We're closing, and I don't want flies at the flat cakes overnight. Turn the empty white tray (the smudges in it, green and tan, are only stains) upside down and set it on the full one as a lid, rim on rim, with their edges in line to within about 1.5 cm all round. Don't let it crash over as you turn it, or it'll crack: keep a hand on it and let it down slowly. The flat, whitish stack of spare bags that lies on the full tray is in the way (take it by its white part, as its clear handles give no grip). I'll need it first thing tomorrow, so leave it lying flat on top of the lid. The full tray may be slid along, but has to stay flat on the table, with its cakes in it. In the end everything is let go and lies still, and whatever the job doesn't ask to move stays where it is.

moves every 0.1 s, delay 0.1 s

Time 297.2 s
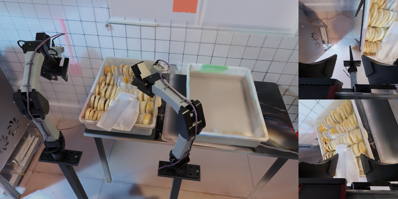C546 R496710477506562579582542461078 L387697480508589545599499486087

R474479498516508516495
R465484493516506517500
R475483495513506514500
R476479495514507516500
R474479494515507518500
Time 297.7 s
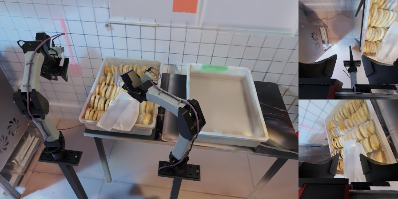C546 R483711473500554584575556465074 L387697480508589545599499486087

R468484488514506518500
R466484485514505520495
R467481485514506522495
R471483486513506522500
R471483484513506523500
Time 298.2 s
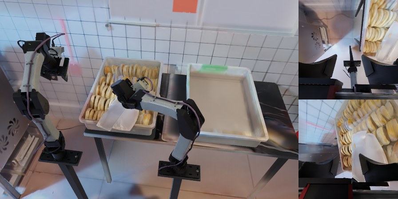C546 R468712466491544590565571472069 L387697480508589545599499486087

R471484482513506524500
R474485483511505522500
R475486481510505523494
R475488479510506524494
R478491481509505522500
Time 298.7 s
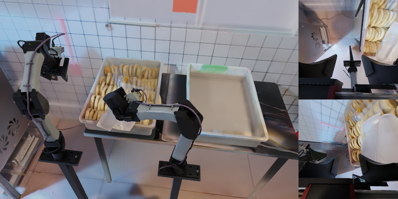C546 R456711456482531593547586480066 L387697480508589545599499486087

R479493478508505523500
R481491476508505526500
R485490478507505523500
R486492475506505525495
R488492473506506527495
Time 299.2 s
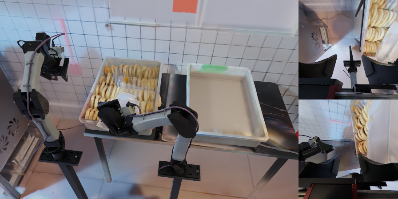C546 R447713445475521595529595487064 L387697480508589545599499486087

R492493477505505524500
R495498475505505523500
R498500474504505524500
R500500477503505520500
R503506478503505517500
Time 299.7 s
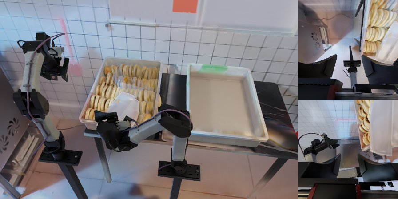C546 R441717432471509595505600493060 L387697480508589545599499486087

R506510481503506516500
R510520483503506513500
R512524487503507509500
R517522494503508506500
R518519498503508505500
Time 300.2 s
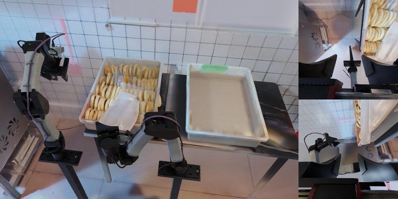C546 R442726425472502596495600496060 L387697480508589545599499486087

R516514499502507504500
R512512499501505501500
R509509498501503499500
R506511497501502496500
R505515497501501494500
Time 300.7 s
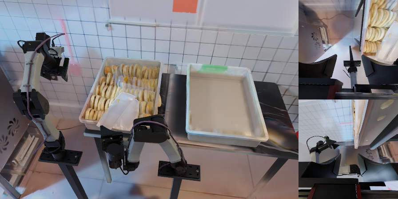C546 R447734425478499598493600500060 L387697480508589545599499486087

R504514497501501494500
R503513497500501494500
R503513497500501494500
R503514497500501494500
R503514498501501494500
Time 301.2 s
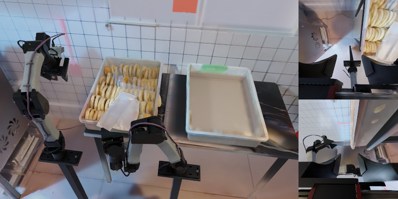C546 R447737424478499598497600500060 L387697480508589545599499486087

R503512498501501494500
R503510498501501495500
R503504498
R502503498
R502504498
